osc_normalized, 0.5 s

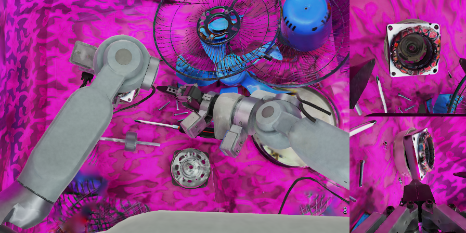R 389 76 68, 34 83 -44, 28 36 89, 0. L 402 170 96, 17 14 -98, 95 -28 13, 100. Camera 110 33 1202, 19 1 -98, 4 -100 0

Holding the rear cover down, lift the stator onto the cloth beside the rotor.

[0.013, 0.017, -0.014, -0.007, -0.037, 0.016, 1.00, 0.038, 0.015, -0.006, 0.034, 0.017, 0.006, -1.00]
